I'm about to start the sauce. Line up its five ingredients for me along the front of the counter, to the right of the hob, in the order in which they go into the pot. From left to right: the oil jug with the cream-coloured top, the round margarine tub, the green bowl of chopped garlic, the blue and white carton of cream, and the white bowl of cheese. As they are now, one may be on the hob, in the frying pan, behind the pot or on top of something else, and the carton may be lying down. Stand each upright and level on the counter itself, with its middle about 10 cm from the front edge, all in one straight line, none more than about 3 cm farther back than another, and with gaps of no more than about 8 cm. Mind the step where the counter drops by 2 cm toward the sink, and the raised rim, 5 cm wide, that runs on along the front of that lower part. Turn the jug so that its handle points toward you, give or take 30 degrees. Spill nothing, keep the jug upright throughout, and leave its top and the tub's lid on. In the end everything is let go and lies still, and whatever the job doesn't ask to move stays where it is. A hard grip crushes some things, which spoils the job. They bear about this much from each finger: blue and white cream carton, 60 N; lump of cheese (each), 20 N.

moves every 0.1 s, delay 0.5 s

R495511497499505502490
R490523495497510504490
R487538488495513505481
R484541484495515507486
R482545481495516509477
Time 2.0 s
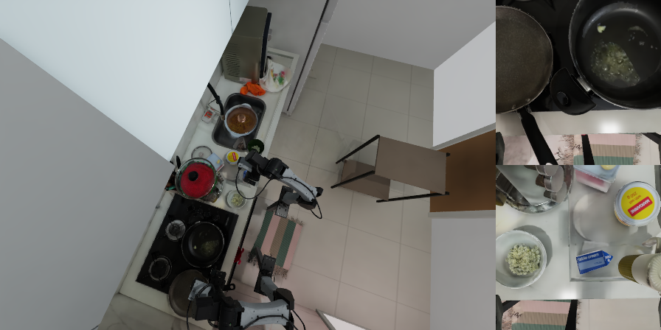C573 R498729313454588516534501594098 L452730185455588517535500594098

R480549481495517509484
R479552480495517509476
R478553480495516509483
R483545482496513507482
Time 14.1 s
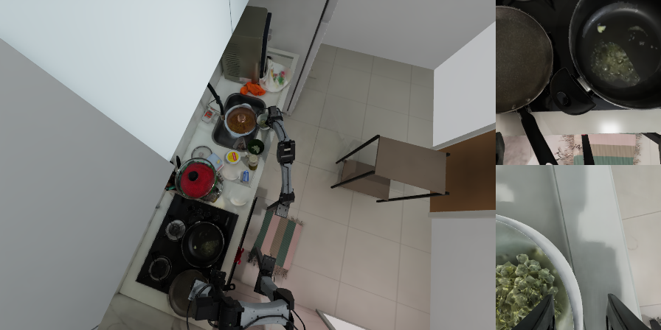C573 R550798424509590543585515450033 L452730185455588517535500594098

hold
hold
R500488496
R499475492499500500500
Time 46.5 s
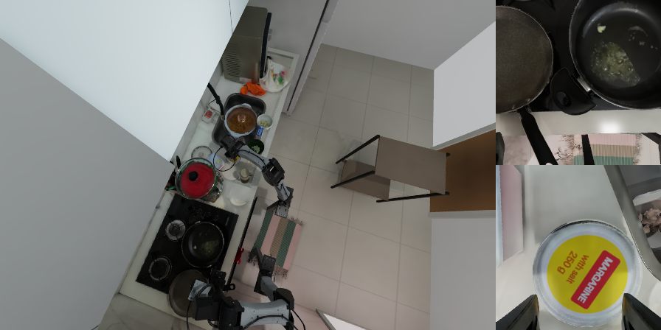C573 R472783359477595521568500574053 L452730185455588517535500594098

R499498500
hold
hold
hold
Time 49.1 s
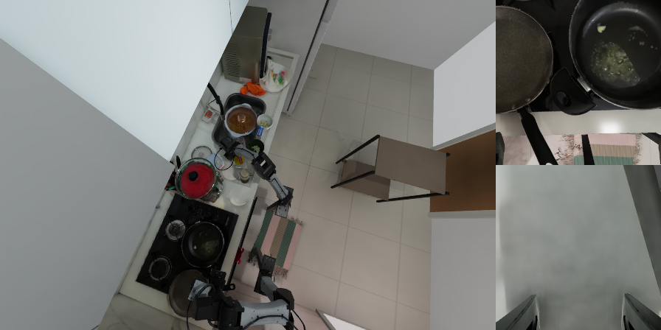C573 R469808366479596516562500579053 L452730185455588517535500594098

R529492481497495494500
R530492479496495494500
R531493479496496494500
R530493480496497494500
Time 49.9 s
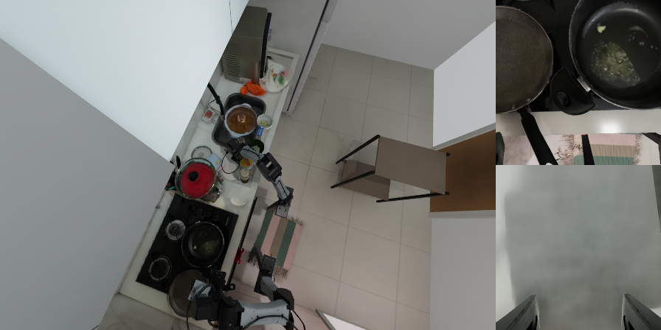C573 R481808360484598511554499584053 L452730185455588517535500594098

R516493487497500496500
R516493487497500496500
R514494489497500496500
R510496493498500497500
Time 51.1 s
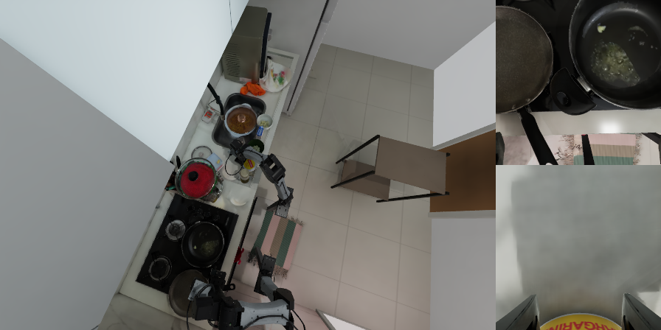C573 R488805355488599507553500585053 L452730185455588517535500594098

R502460498498500499500
R495446504
R509441513505504507508
R526444517507507509508
R547453512507511510515
R555461506507512510511
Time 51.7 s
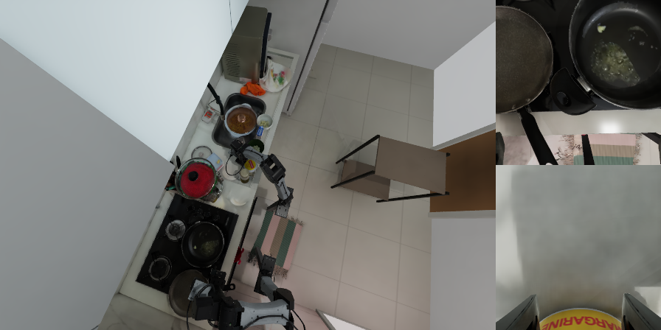C573 R490804353491600504553502585053 L452730185455588517535500594098

R554469497507511510516
R550469496508510512511
R548470496510509513516
R548470496511509513511
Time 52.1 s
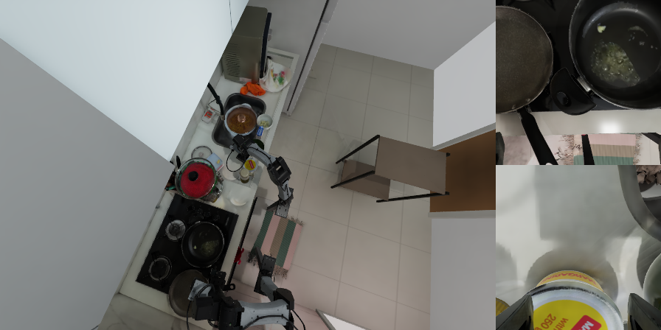C573 R496787356487599510557500582062 L452730185455588517535500594098

R540474499511509511512
R533477502510508510507
R514486505507503508500
R501493506504500506500
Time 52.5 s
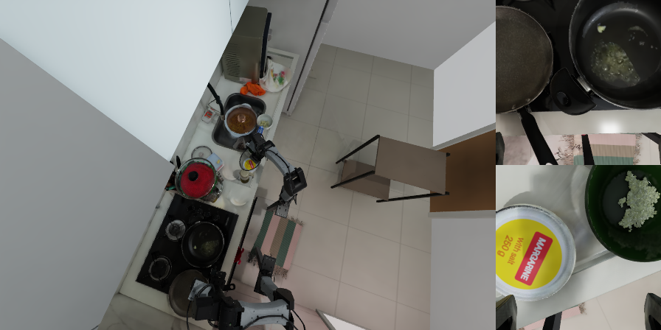C573 R519777352483597517570499571083 L452730185455588517535500594098

R492497507502497505500
R491498507502497504500
R491498507502497504500
R491498507502498504500
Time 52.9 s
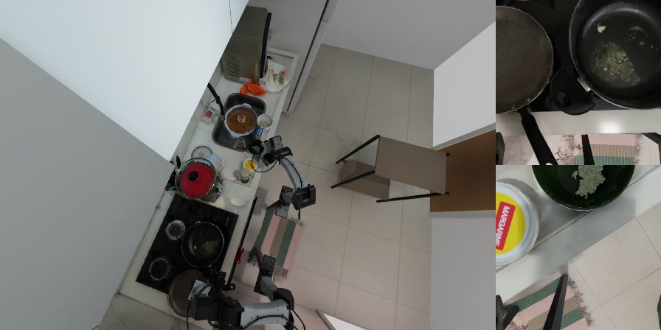C573 R536769349480593529579498561097 L452730185455588517535500594098

R492498507502498503500
R494498508502499502500
R496498508
R497499508
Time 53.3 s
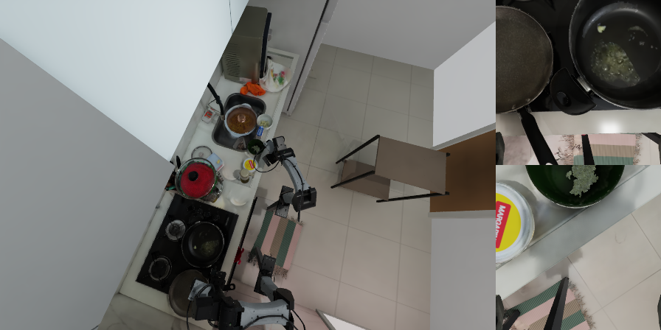C573 R537768349478593530580499560097 L452730185455588517535500594098

R498498506
R499497505
R499497503
R500497502
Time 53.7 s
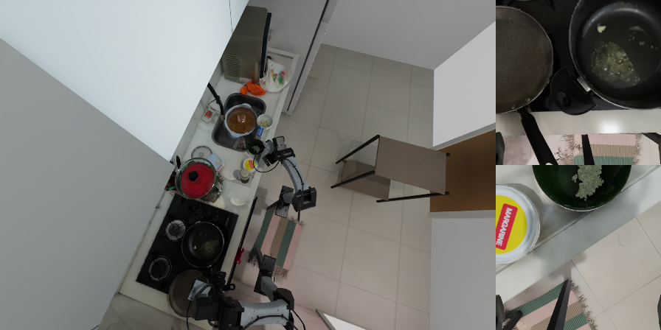C573 R536768349476592530579501561097 L452730185455588517535500594098

R500497502
R500497502
hold
hold
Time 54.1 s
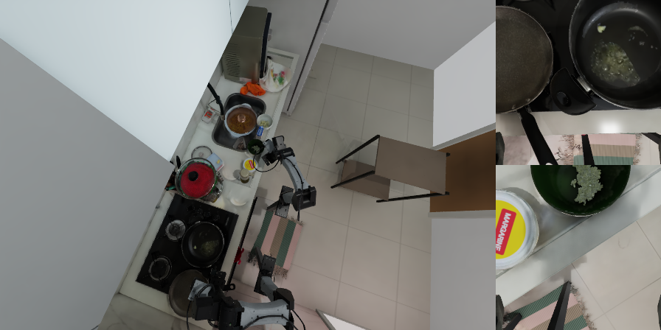C573 R535768350475592531579501561097 L452730185455588517535500594098

hold
hold
hold
hold
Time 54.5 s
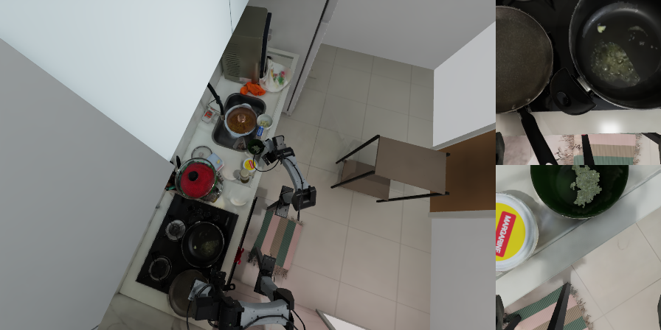C573 R535767351475592531579500561097 L452730185455588517535500594098

hold
hold
hold
hold
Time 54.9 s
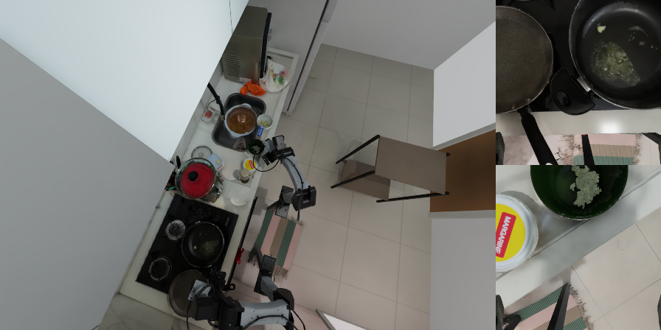C573 R535767351475592532579500561097 L452730185455588517535500594098

hold
hold
hold
hold
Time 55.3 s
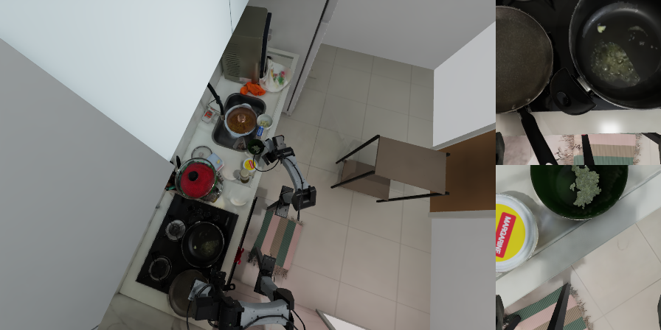C573 R535767351475592532579500561097 L452730185455588517535500594098

done
